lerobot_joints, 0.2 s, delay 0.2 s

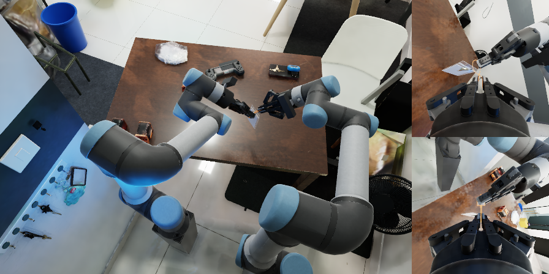R joints -178 -80 93 -94 -48 -160, 520 64 247, -13 67 -73, 41 71 57, 4. L joints -188 -87 120 -147 -148 -6, 478 103 242, 8 -87 -48, -32 -48 82, 11. Camera -133 31 1195, 41 18 -89, 40 -91 0
{"right_j1.pos": -178.4, "right_j2.pos": -79.9, "right_j3.pos": 92.6, "right_j4.pos": -94.1, "right_j5.pos": -47.9, "right_j6.pos": -160.4, "right_grip.pos": 4, "left_j1.pos": -188.5, "left_j2.pos": -86.9, "left_j3.pos": 120.2, "left_j4.pos": -146.8, "left_j5.pos": -148.4, "left_j6.pos": -5.8, "left_grip.pos": 13}

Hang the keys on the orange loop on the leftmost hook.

{"right_j1.pos": -178.4, "right_j2.pos": -79.9, "right_j3.pos": 92.6, "right_j4.pos": -94.1, "right_j5.pos": -47.9, "right_j6.pos": -160.3, "right_grip.pos": 26, "left_j1.pos": -188.5, "left_j2.pos": -86.9, "left_j3.pos": 120.2, "left_j4.pos": -146.9, "left_j5.pos": -148.3, "left_j6.pos": -5.9, "left_grip.pos": 0}
